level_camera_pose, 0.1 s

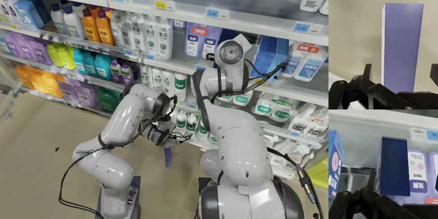R 242 643 757, 17 68 72, -98 3 21, 89. L -29 1391 721, 0 100 -2, -98 -1 -17, 89. Camera 1559, -3 80 60, 100 3 0
R561661439517568572402503521089 L493848430500600498402499483089

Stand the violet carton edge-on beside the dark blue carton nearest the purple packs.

R561661439516567572402502520089 L493860433500600501401500484088
